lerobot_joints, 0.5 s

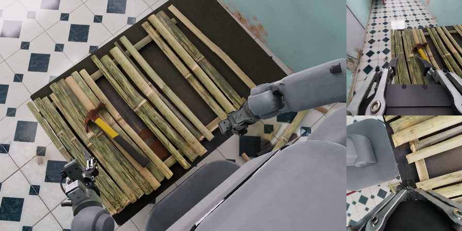R joints -49 16 -43 113 14 -29 -19, 182 -247 45, 4 26 -97, 99 -17 -1, 0. L joints 66 -31 13 -120 -59 13 -39, 416 220 182, 75 -11 -65, -15 -99 0, 50. Camera 140 43 1157, 19 -15 -97, -62 -78 0
{"right_j1.pos": -48.6, "right_j2.pos": 15.7, "right_j3.pos": -42.5, "right_j4.pos": 113.1, "right_j5.pos": 14.2, "right_j6.pos": -28.6, "right_j7.pos": -19.0, "right_grip.pos": 0, "left_j1.pos": 65.9, "left_j2.pos": -31.0, "left_j3.pos": 12.7, "left_j4.pos": -120.4, "left_j5.pos": -58.8, "left_j6.pos": 13.0, "left_j7.pos": -39.4, "left_grip.pos": 56}

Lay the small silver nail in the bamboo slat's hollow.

{"right_j1.pos": -48.5, "right_j2.pos": 15.1, "right_j3.pos": -42.2, "right_j4.pos": 113.7, "right_j5.pos": 14.5, "right_j6.pos": -28.6, "right_j7.pos": -18.8, "right_grip.pos": 0, "left_j1.pos": 65.9, "left_j2.pos": -31.0, "left_j3.pos": 12.7, "left_j4.pos": -120.4, "left_j5.pos": -58.8, "left_j6.pos": 13.0, "left_j7.pos": -39.4, "left_grip.pos": 57}
